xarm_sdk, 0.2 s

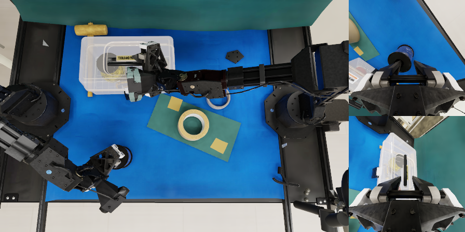R 112 108 185, 49 69 -53, 72 2 70, 35. L -192 191 80, 14 -17 -98, -68 70 -21, 41. Camera -175 10 793, 20 -4 -98, 0 -100 4
right.set_servo_cartesian([112.1, 108.4, 184.6, 127.0, -29.1, 124.7])
right.set_gripper_position(485)
left.set_servo_cartesian([-192.5, 190.9, 79.6, -167.6, -1.1, -136.3])
left.set_gripper_position(563)

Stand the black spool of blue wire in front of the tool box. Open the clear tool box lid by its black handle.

right.set_servo_cartesian([113.0, 111.3, 177.0, 127.7, -28.8, 124.2])
right.set_gripper_position(469)
left.set_servo_cartesian([-188.6, 191.8, 73.0, -167.7, 0.1, -135.6])
left.set_gripper_position(549)
